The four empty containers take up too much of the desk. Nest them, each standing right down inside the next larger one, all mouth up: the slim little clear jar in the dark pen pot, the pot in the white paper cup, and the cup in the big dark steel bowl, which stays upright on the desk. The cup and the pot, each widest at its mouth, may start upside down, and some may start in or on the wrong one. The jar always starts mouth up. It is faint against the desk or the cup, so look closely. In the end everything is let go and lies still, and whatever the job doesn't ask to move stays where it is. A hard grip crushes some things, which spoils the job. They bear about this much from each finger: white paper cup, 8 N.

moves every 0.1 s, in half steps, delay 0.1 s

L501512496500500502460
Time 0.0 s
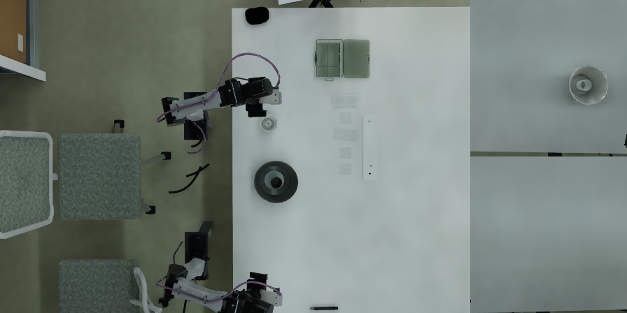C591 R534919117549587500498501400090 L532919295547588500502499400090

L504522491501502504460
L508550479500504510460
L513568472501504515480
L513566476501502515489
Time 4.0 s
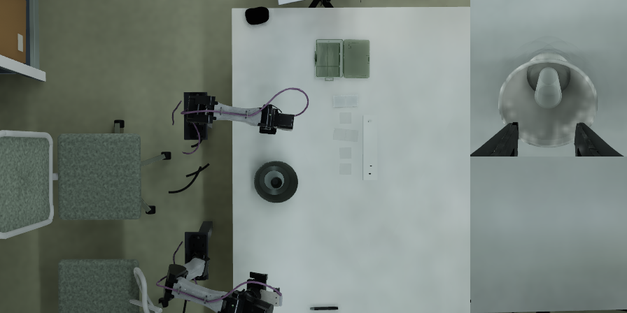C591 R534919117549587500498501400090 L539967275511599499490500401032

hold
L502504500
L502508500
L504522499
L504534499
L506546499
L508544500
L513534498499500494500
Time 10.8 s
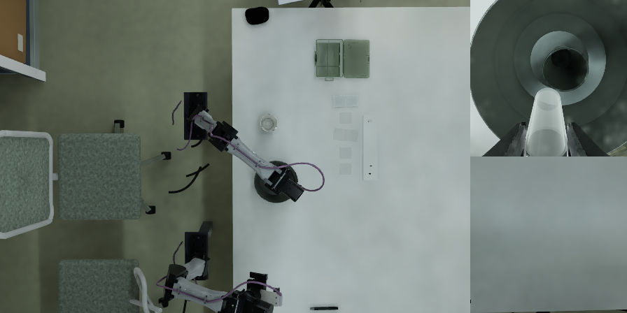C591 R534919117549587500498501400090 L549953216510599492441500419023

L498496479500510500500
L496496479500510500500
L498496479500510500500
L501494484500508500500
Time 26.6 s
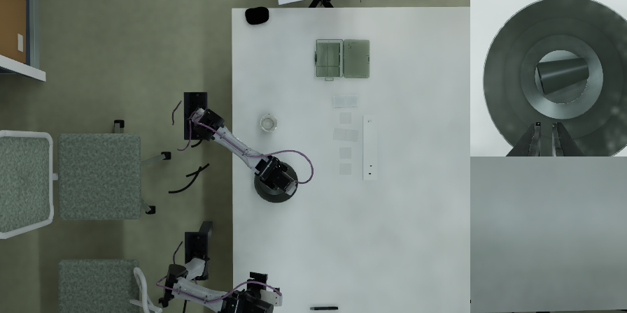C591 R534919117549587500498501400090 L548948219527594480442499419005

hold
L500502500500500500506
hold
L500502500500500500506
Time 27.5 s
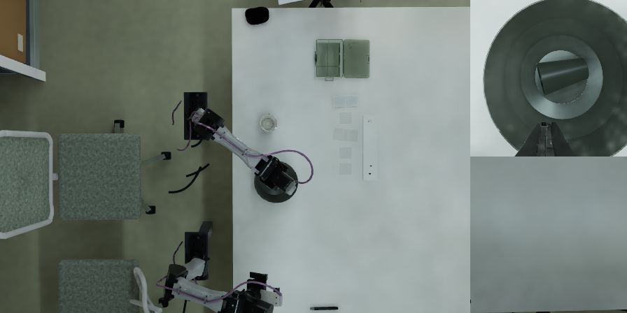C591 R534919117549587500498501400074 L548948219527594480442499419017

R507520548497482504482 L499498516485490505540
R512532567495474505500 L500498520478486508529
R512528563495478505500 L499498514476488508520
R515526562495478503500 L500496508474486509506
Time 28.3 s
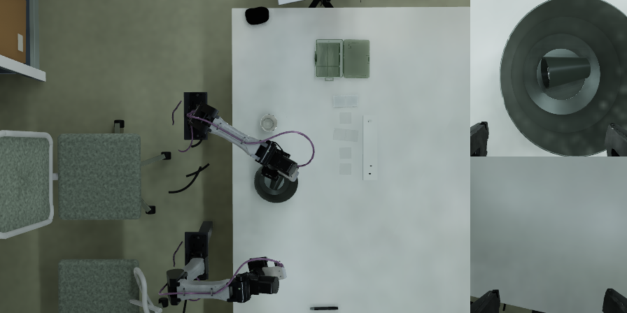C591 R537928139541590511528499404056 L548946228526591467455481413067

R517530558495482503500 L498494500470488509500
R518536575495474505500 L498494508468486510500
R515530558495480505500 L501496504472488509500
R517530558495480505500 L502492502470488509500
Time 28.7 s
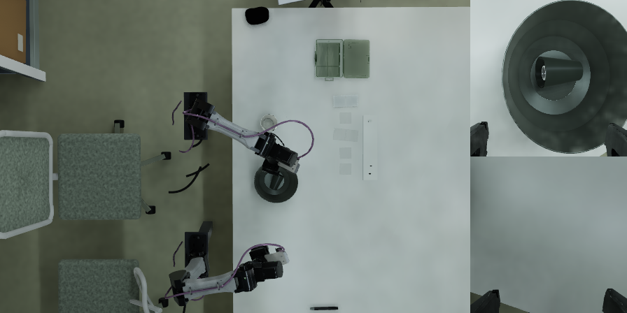C591 R539932149537592514540498408056 L548945232526588459463470412067

R517530562493478503500 L500492500468488510500
R518532577493472505500 L499492506465486512500
R515524560496478501500 L500492502472490509500
R519520559496478501500 L500492500470490509500
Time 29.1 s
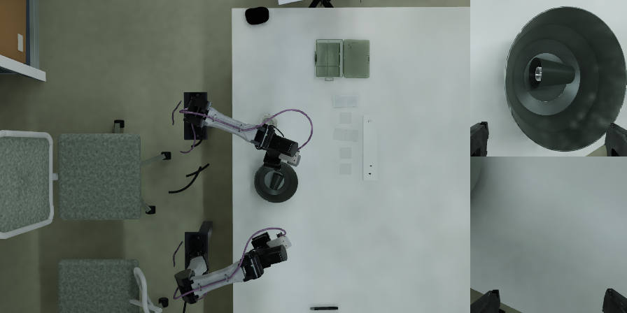C591 R540939160530594515551498414056 L548944235526583451471458414067

R520516565496474499500 L500492502468490508500
R521522581496468501500 L500492508466486510500
R518520565496474501500 L501490504472490507500
R516520564496474501500 L502488500470490507500
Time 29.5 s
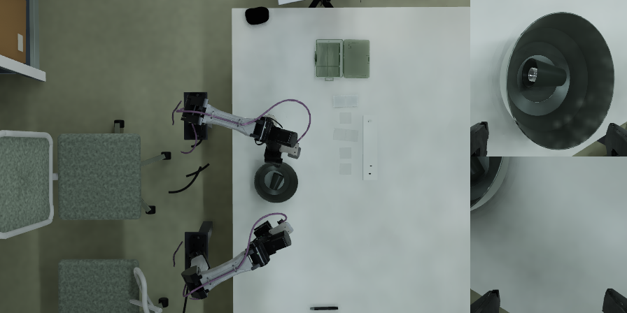C591 R542943170526595517562497421056 L548943238528578443480447418067

R517518568496472501500 L500488502468490508500
R519522583496466501500 L500490510466488510500
R514520566496472501500 L501490504470490509500
R512522563497472504500 L502488502470492507500
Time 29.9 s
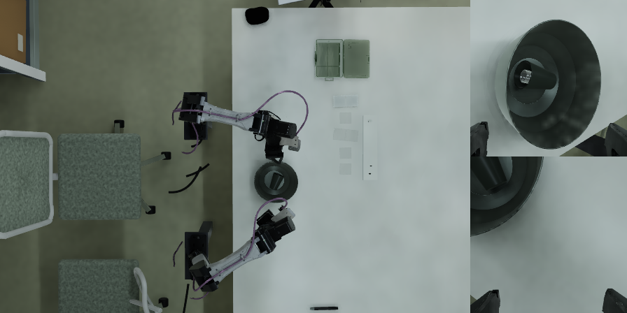C591 R544947181522596517572497430056 L549942242530572437489437423067

R512522567497470504500 L502488502468492508500
R514526584497466506500 L500486508466488508500
R503526568497470507500 L501488504470492507500
R500528563497472507500 L500488498473494505500
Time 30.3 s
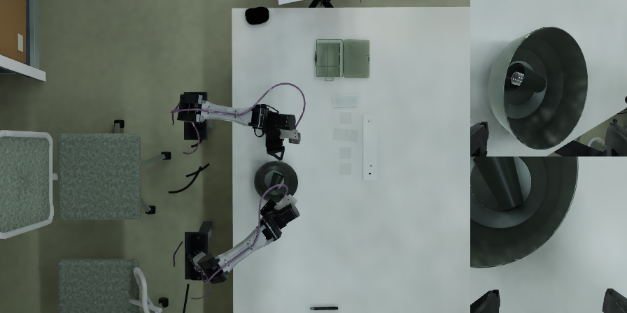C591 R548951192518597519580496441056 L549941245533565431497428430067

R497524557496472509500 L501488496477496504500
R499522559496472509500 L500492498479496504500
R494524554496474509500 L500492498481498504500
R487522538496480509500 L501492496483498503500
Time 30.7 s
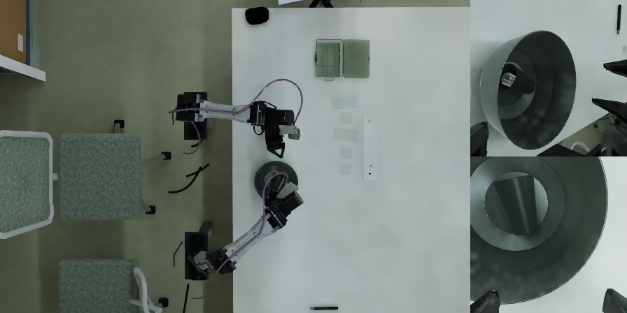C591 R550955200515597519587496450056 L549940246534560428501423436067

R486516530496482509500 L501494494485500503500
R489512526497484507500 L500496492487502502500
R491512525497486507500 L500496492489502502500
R488514520496486509500 L500498492490502500500
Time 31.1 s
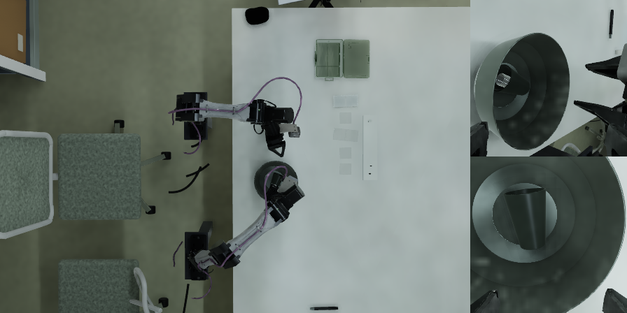C591 R550956205513597519589497456056 L549939246535558427502421439067

R486514520496488509500 L499500494492502500500
R486514518496488509500 L499500496494502501500
R485514515496488509500 L501498496
R485512513497490507500
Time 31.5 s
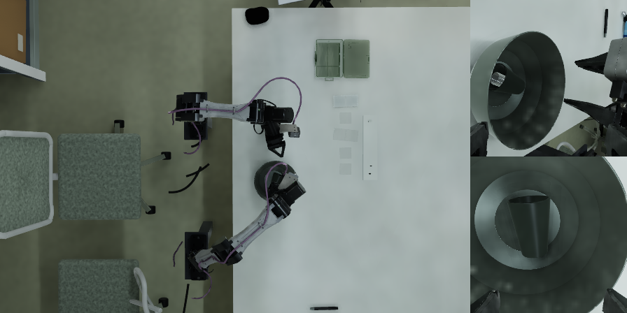C591 R551957207511598519591497459056 L549939245534556425502419441067

R484512511497492507500
R484508507498492508500
R486508508498494508500
R487508506498494508500
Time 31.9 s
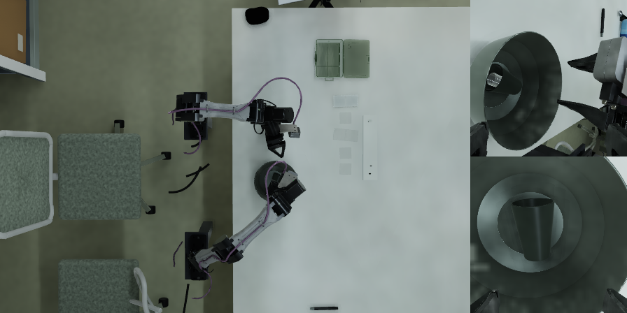C591 R551958208510598519592498460056 L549939245535555424502419442067

R487508504498494508500
R485508503497496507500
R487508502497496506500
R491504502
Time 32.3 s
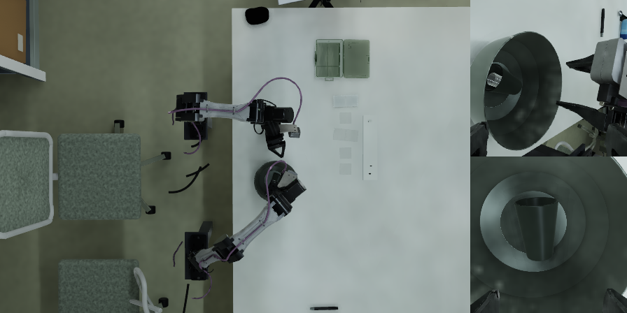C591 R550959208508598518592499461056 L549939245535555424502419442067

R494502501
hold
hold
hold
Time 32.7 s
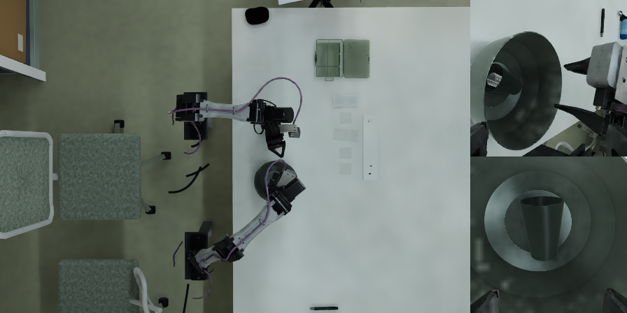C591 R549959209507598518593500462056 L549939245534555424502419442067

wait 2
R500510502
R500520502
R495550505
R494574511
R498556512
R505554517505502493500
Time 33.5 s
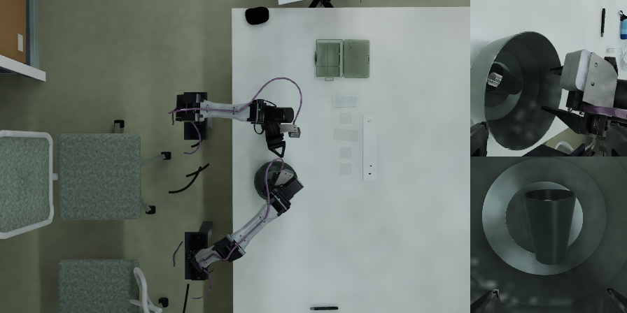C591 R546969208503599515593502464056 L549939245534555424502419442067

R510558520508502491500
R510562514505502493500
R510558514505504495500
R513552515507504493500
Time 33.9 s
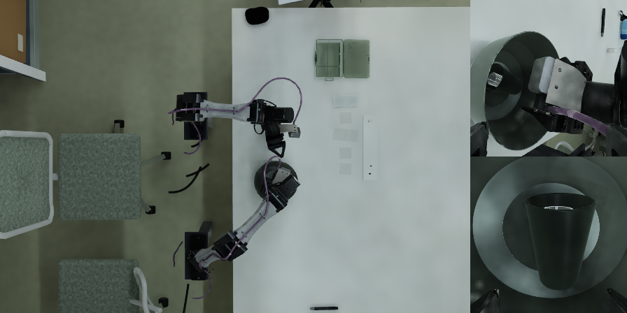C591 R546977209505599516594501465056 L549939245534555424502419442067

R512552512505504495500
R509544508503504496500
R508536510503504496500
R507530505503504496500
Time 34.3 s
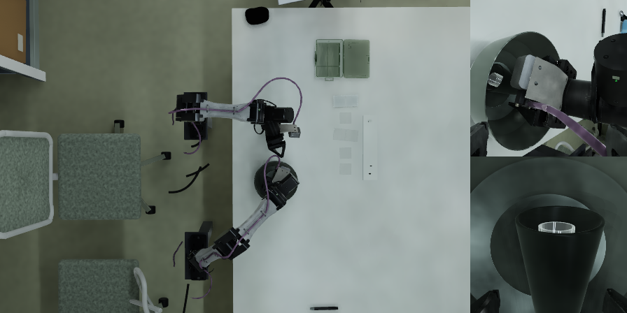C591 R546984210506598517594501465056 L549939245534556424502419442067

R506528503
R504528501
R504526501
R502526500
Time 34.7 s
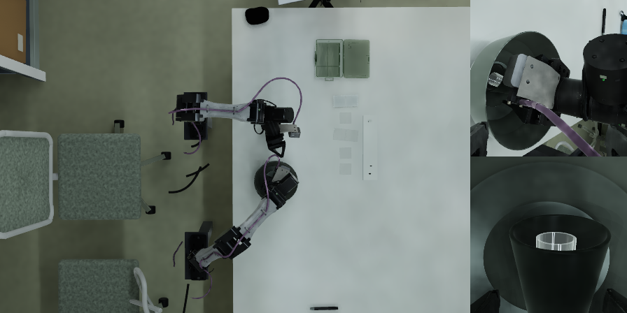C591 R546987211506598518594500465056 L549939245534556424502419442067

R502526500
R502522498
R502518498
R502512498
